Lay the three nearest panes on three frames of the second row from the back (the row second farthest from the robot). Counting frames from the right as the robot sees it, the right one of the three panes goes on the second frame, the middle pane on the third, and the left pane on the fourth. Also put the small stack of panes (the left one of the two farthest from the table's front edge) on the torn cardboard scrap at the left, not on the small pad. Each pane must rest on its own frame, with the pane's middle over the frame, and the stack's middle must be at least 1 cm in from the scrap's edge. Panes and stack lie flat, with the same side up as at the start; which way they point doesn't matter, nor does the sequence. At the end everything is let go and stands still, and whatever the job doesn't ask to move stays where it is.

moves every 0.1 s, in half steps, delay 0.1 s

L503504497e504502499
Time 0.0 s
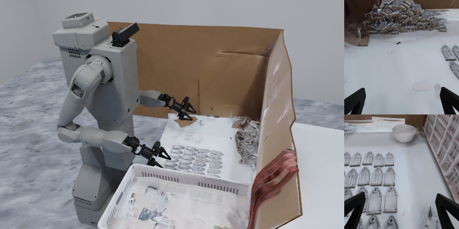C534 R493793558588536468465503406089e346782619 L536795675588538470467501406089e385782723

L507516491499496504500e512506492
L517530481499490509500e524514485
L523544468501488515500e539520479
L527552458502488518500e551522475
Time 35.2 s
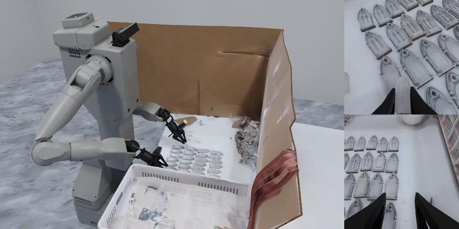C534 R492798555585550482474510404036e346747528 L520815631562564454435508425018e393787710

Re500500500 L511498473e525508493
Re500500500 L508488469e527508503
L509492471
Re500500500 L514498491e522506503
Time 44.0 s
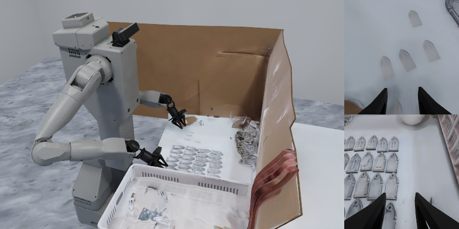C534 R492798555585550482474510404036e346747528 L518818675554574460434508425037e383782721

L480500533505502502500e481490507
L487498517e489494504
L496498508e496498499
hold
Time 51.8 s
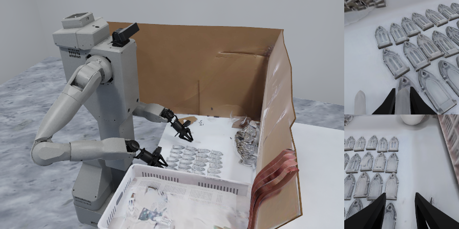C534 R492798555585550482474510404036e346747528 L531813632569553451439507421017e394787703

L515502459500496500500
Re500500500 L510494462e529508504
L517492464e531508497
Re500500500 L509494478e529508515
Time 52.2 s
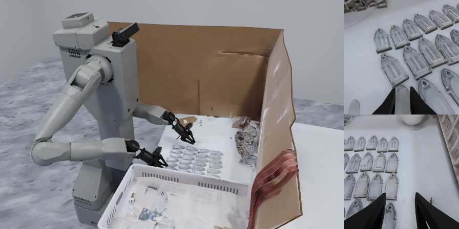C534 R492798555585550482474510404036e346747528 L534814628571554455442509419017e399789703

Re500500500 L509498495e523506523
L511496471500498500506
Re500500500 L509498473e527506499
Re500500500 L507494478e527506511
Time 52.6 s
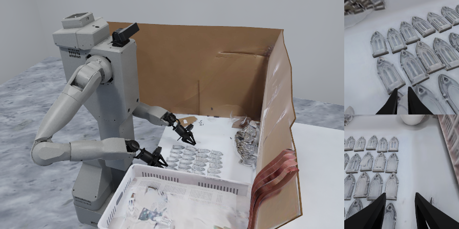C534 R492798555585550482474510404036e346747528 L535814623571555456442510419012e405790706

L511492464
Re500500500 L517496481e527506499
L515492465500498500500
Re500500500 L506492470e526504497
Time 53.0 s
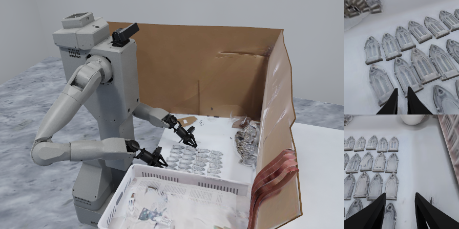C534 R492798555585550482474510404036e346747528 L537814618572554456443510419012e410791705

L511498460501496502500
Re500500500 L510496469e529504492
L513496453501498502500
Re500500500 L506496464e531502491
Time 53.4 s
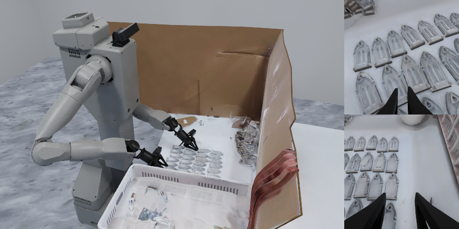C534 R492798555585550482474510404036e346747528 L538814611571556457444509418012e414792702

L514492467500498500500
Re500500500 L508494480e527502499
L508500463504498505500
L509500437505498507500
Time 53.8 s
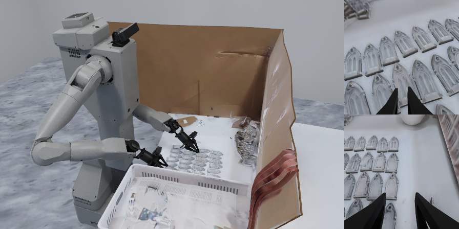C534 R492798555585550482474510404036e346747528 L539814606571557459444509417012e419792699

L514496444
Re500500500 L505484462e529500487
L506496464501498504500e535498485
Re500500500 L510504481e535500496
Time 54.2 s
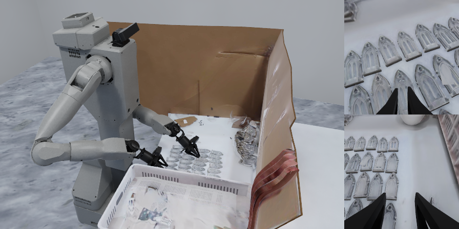C534 R492798555585550482474510404036e346747528 L539814596569560460445509417012e424792692

L514498461504498505500
Re500500500 L505494466e529498481
L506494457500498506500
L504506452503498508500
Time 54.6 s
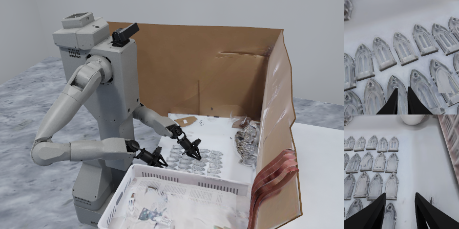C534 R492798555585550482474510404036e346747528 L541815590568564463445509417012e430791689

L507520459505496509500e531492463
L500518458503500508500e536494476
L503516473
L511522496
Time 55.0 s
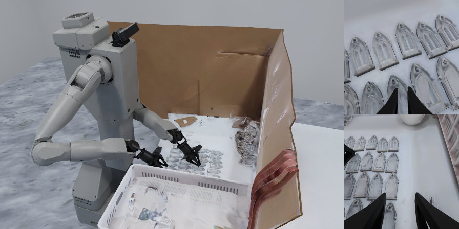C534 R492798555585550482474510404036e346747528 L540819582564568464445508417012e435790684

L504520501
L500516500e526500518
L499506498500498500522e525500516
L505502502502500499522
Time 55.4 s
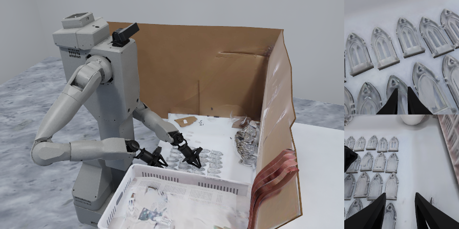C534 R492798555585550482474510404036e346747528 L540823582564569465446508416016e437790684

L513494506501498497512
L506492498
L503494497
L501494497
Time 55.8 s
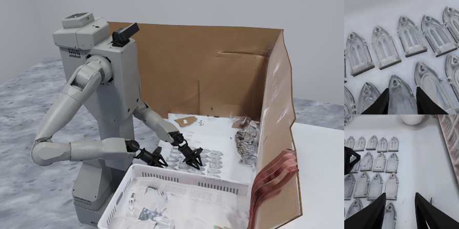C534 R492798555585550482474510404036e346747528 L541823583564569466446509416032e439790686

L501478497
L499464498
L491444503494500496500
L483426506490500489500e503506539
L470430517488502485500e501510561
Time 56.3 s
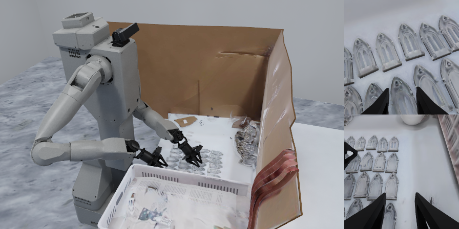C534 R492798555585550482474510404036e346747528 L540815583566567465446509416032e438790687

L465444527489504483500
L484470527493500488500
L491494512
hold
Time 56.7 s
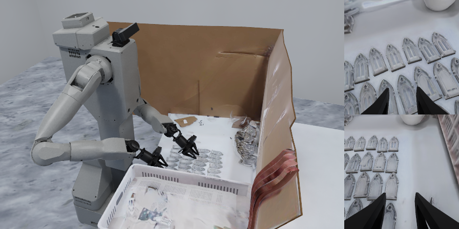C534 R492798555585550482474510404036e346747528 L536806587571558461446509416032e437792697

L499494496
L501494496
L501496497
L499496498
L499496498
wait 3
L500498500e497500499
L505500507498502501500e491502503
L506502517496506499500e480502509
L508506535496506499500e468504518
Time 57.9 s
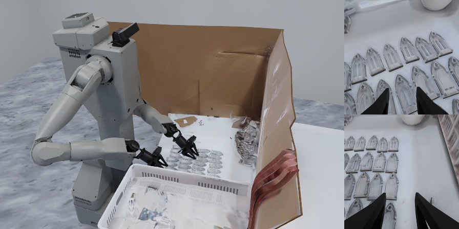C534 R492798555585550482474510404037e346747528 L536806586570558458445508417032e436792697

L504512545496508499500e458504524
L501516557497510499500e451504528
L499520568500512500500e446502532
L495524576501512502500e444500533
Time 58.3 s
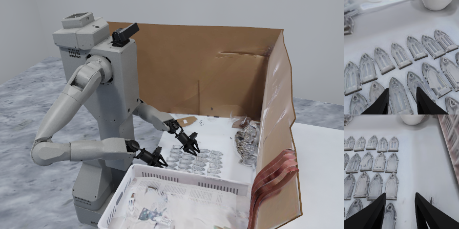C534 R492798555585550482474510404037e346747528 L538807595568555451439506421032e428792701

L489528582503512503500e442498534
L482532587505514502500e441496536
L478532587508514504500e445494535
L475534585510512505500e448494532
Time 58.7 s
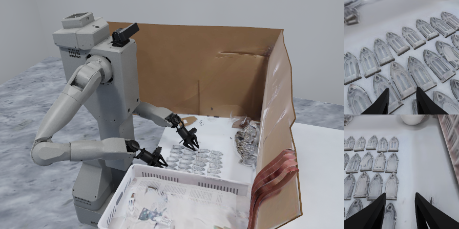C534 R492798555585550482474510404037e346747528 L537811611562557446431507428032e418792707

L473530580510512505500e453492528
L475526566508510505500e461494522
L478520552508506504500e471494519
L486512531505504502500e483496511
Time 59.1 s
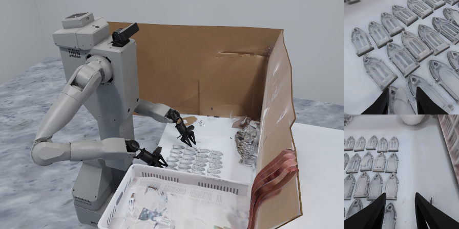C534 R492798555585550482474510404037e346747528 L533816624556562445425509434032e410791711

L493504511e493498505
hold
hold
hold
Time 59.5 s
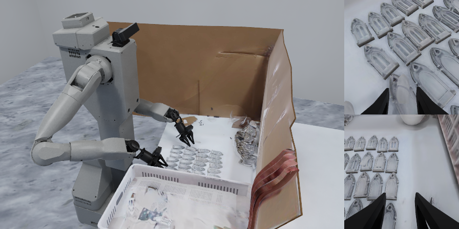C534 R492798555585550482474510404037e346747528 L531818628554564446424509436032e408791713

hold
L503504501500500500496
L502510499
L503514497
L504512499
L502516499
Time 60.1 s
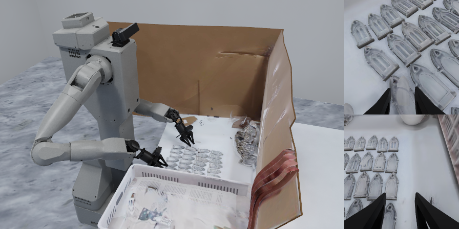C534 R492798555585550482474510404037e346747528 L531818628554563445424510436029e408791713

L502516499
L502518499
L501512502
L503508501
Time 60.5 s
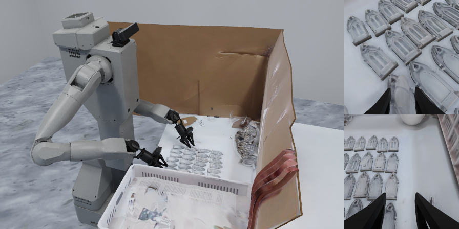C534 R492798555585550482474510404037e346747528 L531821628554564445424510436029e408791713

L503508501e494500489
L500510500e494500489
L499510498
L497510499
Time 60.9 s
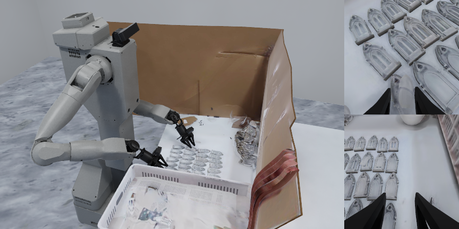C534 R492798555585550482474510404037e346747528 L532822628555563445424510436029e408791711

L498512501
L498512501
L500512500
L500510500
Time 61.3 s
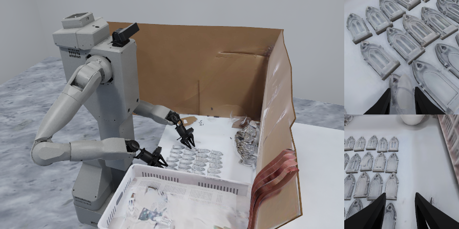C534 R492798555585550482474510404037e346747528 L532824628555563445424510436029e408791711

L500510500
L498508501
L497506499
L497504499
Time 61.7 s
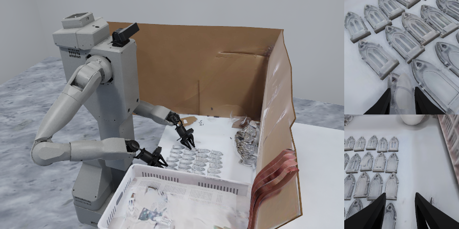C534 R492798555585550482474510404037e346747528 L532825628554563445424510436029e408791711

L500504500
L500504500
L498504501
L498506501
L498506501
L498504501
L498504501
L500504500
L500504500
L499504503
L498506501
L498504501
hold
L500504500
L500504500
L498504501
L498506501
L498504501
L498504501
L498504501
hold
L500504500
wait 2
L499506503
L497510503
L496510501501500502495
L496508501501500502495
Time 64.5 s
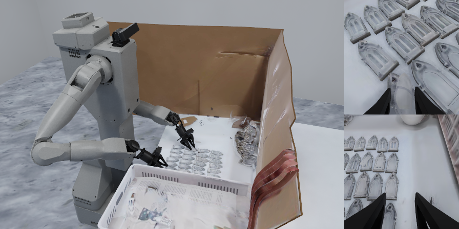C534 R492798555585550482474510404037e346747528 L532825627555563444424510436028e408791711

L497508503501498502492
L497508503501498502492
L496508501501500502492
L496508501501500502492
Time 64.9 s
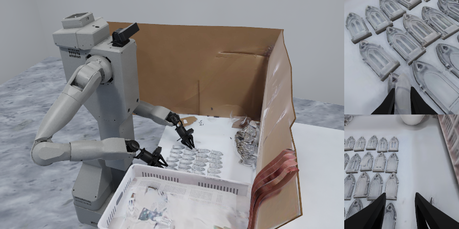C534 R492798555585550482474510404037e346747528 L533825628555562445424510435019e407791711

L494508502501500502495
L497508503501500502495
L496488501501500502506
L496470501
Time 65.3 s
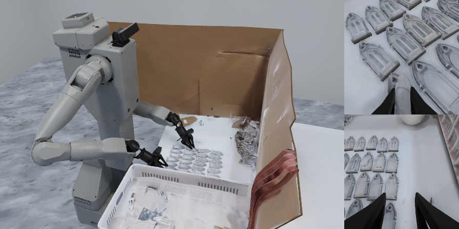C534 R492798555585550482474510404037e346747528 L533825628555563445424510435018e407791711

L496452501
L503436501
L502456499
L502484499
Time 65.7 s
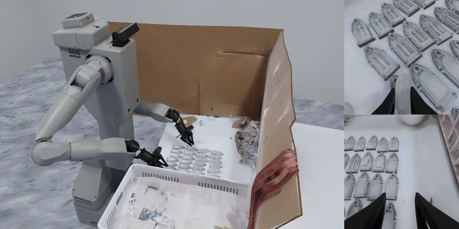C534 R492798555585550482474510404037e346747528 L532817628554564446425508435018e408791711

L502496499
hold
hold
L502498482502498499500
L505496466502496499500
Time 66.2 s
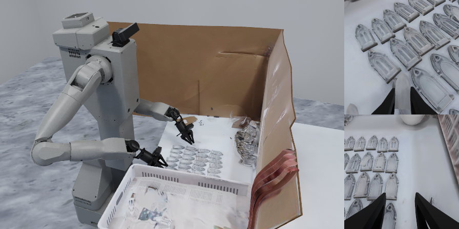C534 R492798555585550482474510404037e346747528 L532815628555564446425509435018e408791710

L508494440500492500500
Re498500501 L507492455498494501500e511502466
L506492447496494501500
L508496469
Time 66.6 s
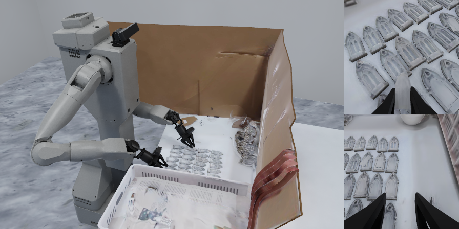C534 R492798555585550482474510404037e346747528 L532815618557564448427509432018e409791703

Re498500501 L507500489e511502496
Re498500501 L501498496e516502520
L506500475502494499500
Re500500500 L509498478502494499500e516502490
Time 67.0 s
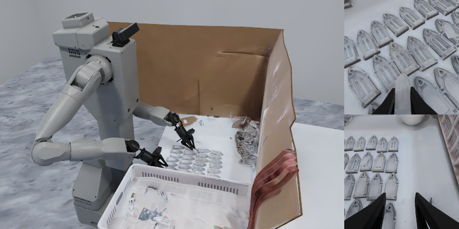C534 R492798555585550482474509404037e346747528 L533815615558564449429509430018e411791702

Re500500500 L503492478e520502503
Re500500500 L497496491e522504526
L514500485503494497500
Re500500500 L510500480e515502488
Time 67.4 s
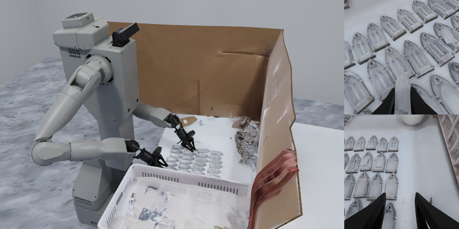C534 R492798555585550482474509404037e346747528 L534815611559564451430509429018e415792702

L502490459
Re500500500 L498494477e514502497
Re500500500 L506498498e517502513
L508500474500494500500
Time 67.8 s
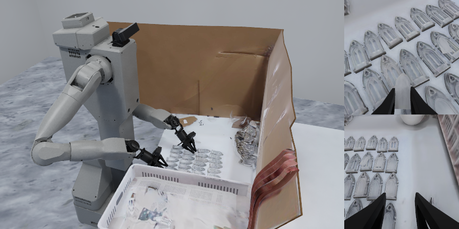C534 R492798555585550482474509404037e346747528 L534814606560563451431509428018e417792700

Re500500500 L508502474e519500487
Re500500500 L499496475e522502501
L502496463498498501500
L515498482502494499500
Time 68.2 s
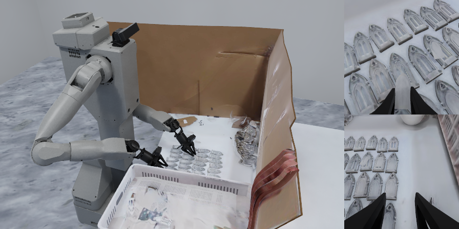C534 R492798555585550482474509404037e346747528 L534815601560564452433508427018e420792699

Re500500500 L506494481e516500490
L500498464498498501500
Re500500500 L506502476e521500493
L509502461500496500500
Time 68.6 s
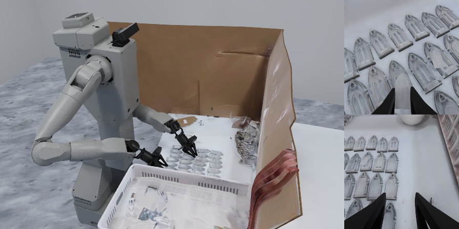C534 R492798555585550482474509404037e346747528 L535815597562564455435509424018e423792696

Re500500500 L506496468e523500487
L509496465497496499500
Re500500500 L505502477e521500494
L504512471
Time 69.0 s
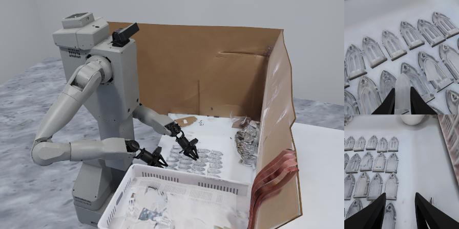C534 R492798555585550482474509404037e346747528 L537815591563564456437509423018e427792692

L504518469
L508526476500498500500
L503524484
L501524491e519500510
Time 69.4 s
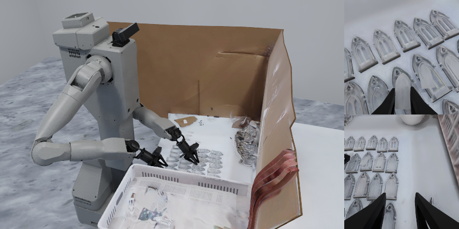C534 R492798555585550482474509404037e346747528 L537819586563564456437508423018e429791690

L501518497e524502519
L505512502
L510506509501498497514
L503502503499498498514
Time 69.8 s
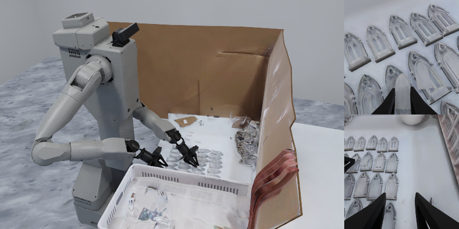C534 R492798555585550482474509404037e346747528 L537823585563564456437508423020e432791691

L502500499500500500510
hold
hold
hold
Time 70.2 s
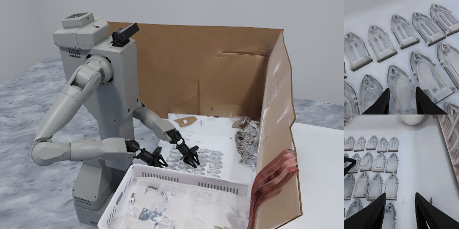C534 R492798555585550482474509404037e346747528 L537823585563564456438509422031e432791691

hold
L500484500
L499470503
L495448504497500497500e509502518
L492430507494500494500e508502527
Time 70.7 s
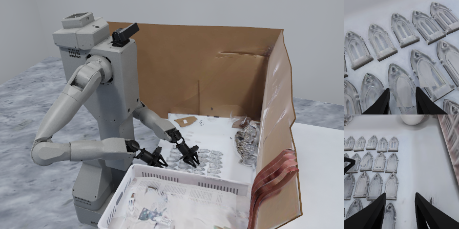C534 R492798555585550482474509404037e346747528 L537820585563565457438509422031e432791692

L484428514495502491500
L480434522494500489500
L482462515495500493500
L488494507
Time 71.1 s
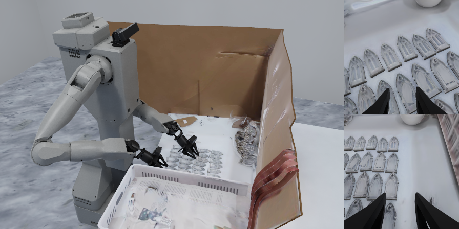C534 R492798555585550482474509404037e346747528 L535805587567558454438509422031e432792696

L496504501
L499502503
hold
hold
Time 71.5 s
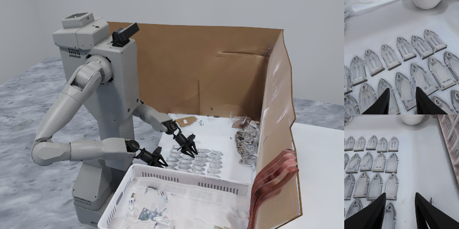C534 R492798555585550482474509404037e346747528 L534805588567558453438509422031e431792697

hold
hold
hold
hold
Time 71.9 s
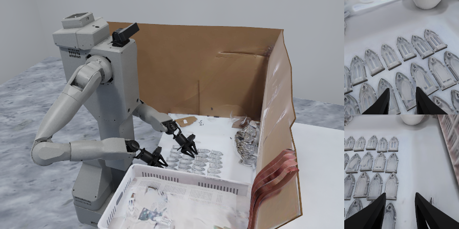C534 R492798555585550482474509404037e346747528 L534805588567558453438509422031e431792697

hold
hold
hold
hold
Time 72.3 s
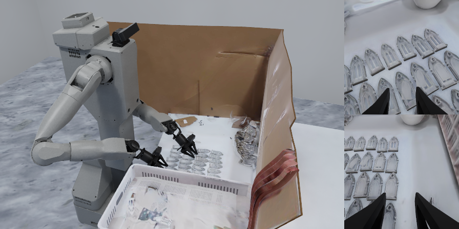C534 R492798555585550482474509404037e346747528 L534805588567558453438509422031e431792697

hold
hold
hold
hold
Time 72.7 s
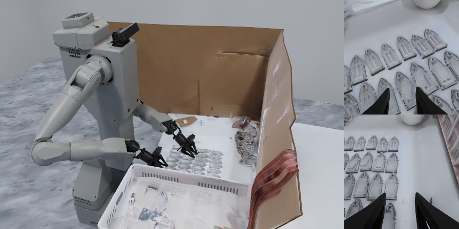C534 R492798555585550482474509404037e346747528 L534805588567558453438509422031e431792697

done
